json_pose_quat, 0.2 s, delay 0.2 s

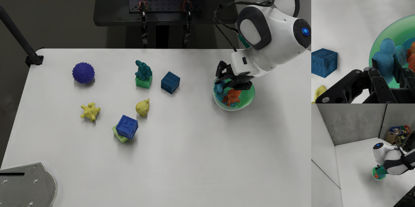R 497 175 89, -18 -31 -93, 47 81 -36, 28. Camera 956 -73 836, -46 1 -89, 2 100 0
{"arm": {"position": [0.497, 0.175, 0.089], "rotation": [0.047, -0.257, -0.949, 0.177], "gripper": 0.028}}

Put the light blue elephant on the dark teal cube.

{"arm": {"position": [0.497, 0.175, 0.108], "rotation": [0.051, -0.256, -0.949, 0.176], "gripper": 0.000}}
